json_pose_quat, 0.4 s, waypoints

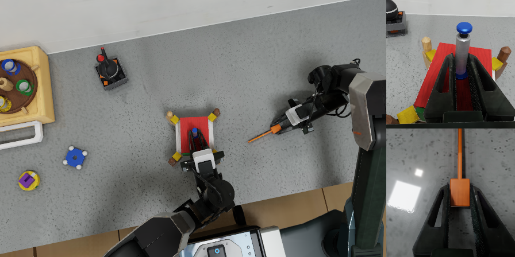R 335 -253 14, -19 75 -64, 97 24 0, 19. L 339 -7 133, 99 5 -16, 5 -100 1, 12. Camera 199 27 902, 20 -4 -98, -20 -98 0
{"right": {"position": [0.335, -0.253, 0.014], "rotation": [0.335, -0.556, -0.714, -0.262], "gripper": 0.019}, "left": {"position": [0.339, -0.007, 0.133], "rotation": [0.012, -0.761, -0.023, -0.648], "gripper": 0.012}}

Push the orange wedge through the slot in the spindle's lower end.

{"right": {"position": [0.336, -0.253, 0.028], "rotation": [0.334, -0.556, -0.714, -0.262], "gripper": 0.000}, "left": {"gripper": 0.000}}
